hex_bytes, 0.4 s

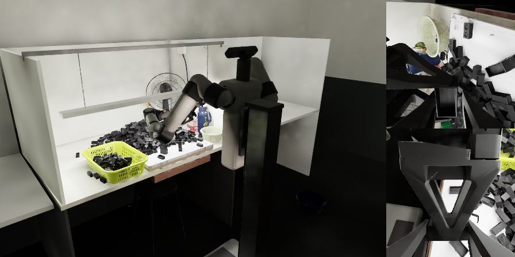R -73 557 1636, -53 62 -58, -75 -2 66, 41. L -82 561 1630, 52 60 60, -40 80 -45, 27. Camera 753, 0 34 94, 100 0 0

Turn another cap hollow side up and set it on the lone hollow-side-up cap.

7F77FB8058057FC80899D80C7EC81F81A7FF7E8DF4
